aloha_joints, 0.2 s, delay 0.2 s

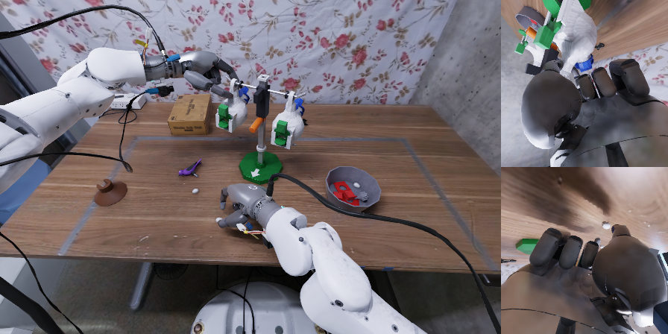R joints -61 -22 -46 -119 -59 -31 25, 414 105 37, 4 48 -88, -100 5 -2, 34, tips -42 -139 236, -40 -182 236, -13 -138 139, 5 -143 129, 24 -148 124. L joints -1 28 44 -31 -3 -52 -39, 653 78 253, -26 -69 -68, 93 -36 0, 20, tips -54 153 223, -54 183 224, -25 148 130, -6 152 122, 13 163 111. Camera 111 24 538, 69 1 -73, 0 -100 -1
[-0.025, 0.482, 0.767, -0.544, -0.060, -0.906, -0.684, 0.21, -0.054, 0.153, 0.223, -0.054, 0.183, 0.224, -0.025, 0.148, 0.130, -0.006, 0.152, 0.122, 0.013, 0.163, 0.111, -1.070, -0.379, -0.800, -2.075, -1.031, -0.539, 0.429, 0.36, -0.042, -0.139, 0.236, -0.040, -0.182, 0.236, -0.013, -0.138, 0.139, 0.005, -0.143, 0.129, 0.024, -0.148, 0.124]

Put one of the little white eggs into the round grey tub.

[-0.054, 0.432, 0.787, -0.417, -0.107, -0.972, -0.697, 0.00, -0.055, 0.153, 0.223, -0.054, 0.182, 0.224, -0.025, 0.148, 0.130, -0.006, 0.152, 0.122, 0.012, 0.163, 0.111, -1.070, -0.379, -0.800, -2.075, -1.031, -0.538, 0.429, 0.39, -0.042, -0.139, 0.236, -0.040, -0.182, 0.236, -0.013, -0.138, 0.139, 0.005, -0.143, 0.129, 0.024, -0.148, 0.124]
